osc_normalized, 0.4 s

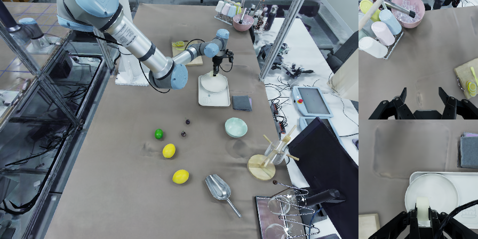R 615 -55 79, 0 1 -100, 2 -100 -1, 28. L 522 754 227, 8 -13 -99, -22 -97 11, 88. Camera 420 -1130 1005, -4 57 -82, 100 6 0

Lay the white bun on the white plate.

[-0.002, 0.001, -0.011, 0.000, 0.000, 0.000, 0.34, 0.000, 0.000, 0.000, 0.000, 0.000, 0.000, -1.00]
